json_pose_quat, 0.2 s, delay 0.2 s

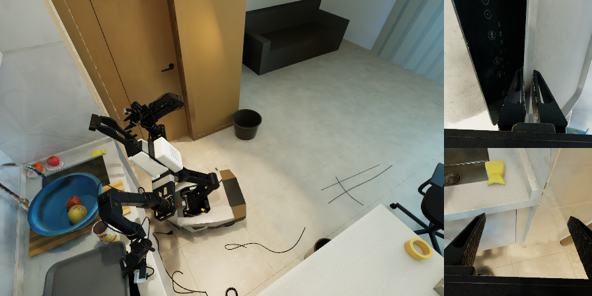R 139 -330 144, 90 0 -44, 1 -100 1, 93. L 139 668 94, 66 38 -65, 68 6 73, 6. Camera -227 1002 1223, -18 -64 -75, -96 27 0
{"right": {"position": [0.139, -0.330, 0.144], "rotation": [0.003, 0.850, 0.009, 0.527], "gripper": 0.093}, "left": {"position": [0.139, 0.668, 0.094], "rotation": [0.156, 0.564, 0.712, 0.389], "gripper": 0.006}}

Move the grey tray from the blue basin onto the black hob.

{"left": {"position": [0.135, 0.670, 0.044], "rotation": [0.151, 0.562, 0.719, 0.381], "gripper": 0.000}}
